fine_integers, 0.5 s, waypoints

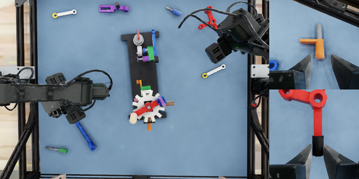R 177 -303 62, 36 6 -93, 58 -80 17, 16. L -60 310 32, -28 59 -75, 88 47 3, 28. Camera 4 2 697, -2 3 -100, 0 -100 -3
17718,-30272,6215,28701,9758,5713,1583,-6029,31017,3243,-12758,-21462,-5152,2834

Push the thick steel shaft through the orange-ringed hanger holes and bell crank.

17737,-30278,6195,28695,9758,5696,0,-6748,32523,1345,-12729,-21461,-5150,2916
